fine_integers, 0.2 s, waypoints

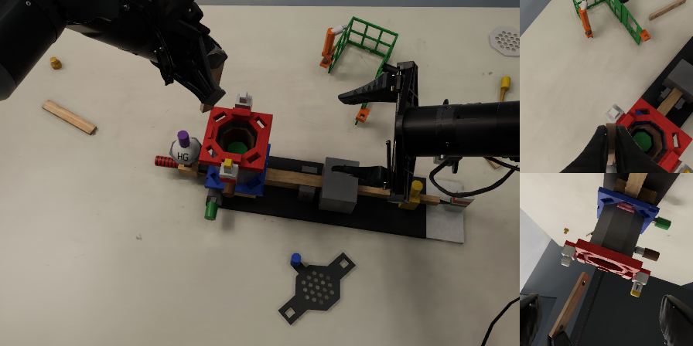R 298 -95 204, 28 81 -51, -94 12 -31, 86. L 363 67 277, 37 -49 -79, -85 -52 -7, 6. Camera -4 23 705, 44 -2 -90, -1 -100 1
29757,-9522,20432,-15577,14871,5134,8589,36287,6720,27677,23839,-13745,8659,630

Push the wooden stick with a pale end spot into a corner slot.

29714,-9593,20416,-15461,14943,5201,8600,36875,6097,26574,23733,-12335,8883,0
